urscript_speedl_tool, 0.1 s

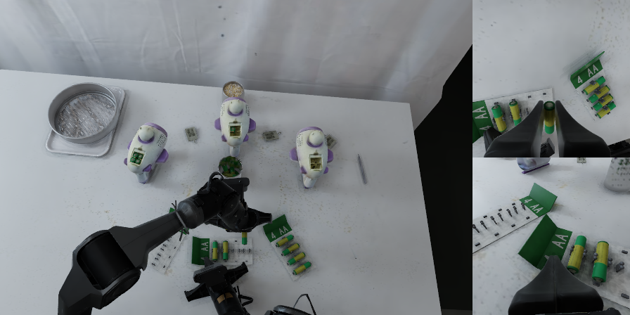R -53 991 201, -36 54 76, 90 -1 44, 0. L 40 922 277, 26 97 0, 96 -26 -6, 13. Camera 1003, 2 89 46, 100 -2 0

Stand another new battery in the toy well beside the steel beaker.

speedl(in_tool([0.000, 0.000, 0.000, -0.04, 0.00, 0.03]), a=5) # right
rq_move(255) # right
speedl(in_tool([0.142, -0.046, -0.076, -0.28, 0.94, 0.54]), a=5) # left
rq_move(255) # left
